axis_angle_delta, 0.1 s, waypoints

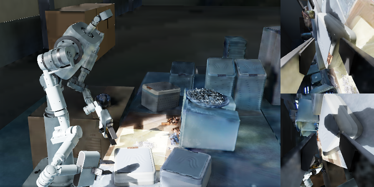R 301 -584 108, 63 69 -35, -21 -28 -94, 43. L 270 -312 101, 50 -79 -35, -18 31 -93, 45. Camera 570 -1774 921, -10 93 -34, 99 10 0

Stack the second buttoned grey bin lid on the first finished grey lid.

right position: -0.1 -0.7 -0.4; rotation: 0.57 0.23 -0.79 4.4; gripper: 4.4
left position: -0.2 0.0 0.2; rotation: -0.85 0.16 -0.50 0.1; gripper: 4.5
